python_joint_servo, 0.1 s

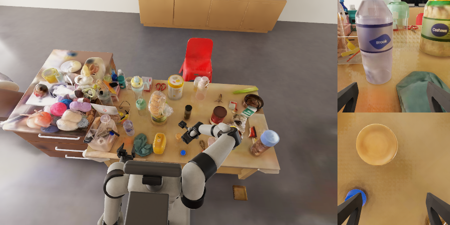R joints -73 35 -107 -80 78 24 -4, 407 -171 105, 19 20 -96, 73 -68 1, 69. L joints 53 22 9 -116 11 -29 -12, 330 236 84, 100 -9 -1, -9 -100 0, 72. Camera -165 -45 1263, 56 1 -83, 5 -100 2
right.servo_j([-1.279, 0.613, -1.871, -1.403, 1.353, 0.414, -0.070])
right.gripper.move(0.069)
left.servo_j([0.918, 0.378, 0.163, -2.025, 0.198, -0.507, -0.201])
left.gripper.move(0.072)

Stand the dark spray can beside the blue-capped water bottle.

right.servo_j([-1.287, 0.622, -1.859, -1.383, 1.339, 0.394, -0.101])
left.servo_j([0.940, 0.425, 0.171, -2.034, 0.235, -0.541, -0.224])
